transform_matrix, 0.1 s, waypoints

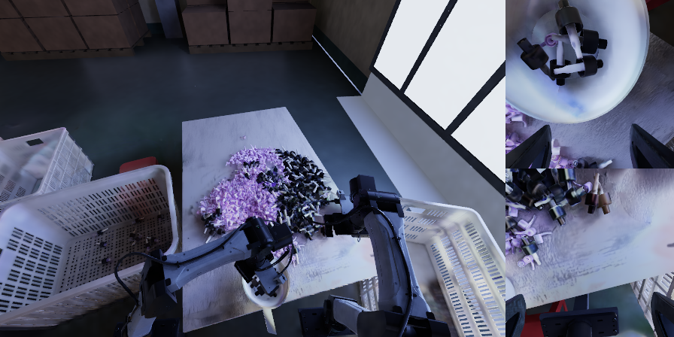R 218 -357 212, 16 -1 -99, -9 -100 0, 98. L 145 -56 138, -2 7 -100, -61 79 7, 63. Camera -53 -54 856, 67 -3 -75, -6 -100 -2
right matrix: 0.983 -0.086 0.161 0.218 -0.085 -0.996 -0.012 -0.357 0.162 -0.001 -0.987 0.212; gripper: 0.098
left matrix: -0.789 -0.614 -0.025 0.145 -0.614 0.786 0.067 -0.056 -0.022 0.068 -0.997 0.138; gripper: 0.063

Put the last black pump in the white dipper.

right matrix: 0.983 -0.089 0.160 0.217 -0.087 -0.996 -0.019 -0.357 0.161 0.005 -0.987 0.212
left matrix: -0.800 -0.600 -0.009 0.153 -0.600 0.799 0.035 0.018 -0.014 0.033 -0.999 0.168; gripper: 0.082
